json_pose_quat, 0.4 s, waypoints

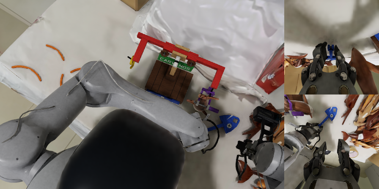R 352 -255 219, 19 17 -97, 22 -97 -13, 36. L 349 -131 33, 22 -16 -96, 60 80 0, 20. Camera 122 -30 1221, 19 12 -97, 54 -84 0
{"right": {"position": [0.352, -0.255, 0.219], "rotation": [0.076, -0.987, -0.102, -0.102], "gripper": 0.036}, "left": {"position": [0.349, -0.131, 0.033], "rotation": [0.129, 0.315, 0.939, -0.041], "gripper": 0.020}}

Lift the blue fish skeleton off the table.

{"right": {"position": [0.314, -0.235, 0.224], "rotation": [0.315, -0.936, -0.155, -0.023], "gripper": 0.037}, "left": {"position": [0.327, -0.080, 0.104], "rotation": [0.202, 0.531, 0.821, -0.058], "gripper": 0.000}}
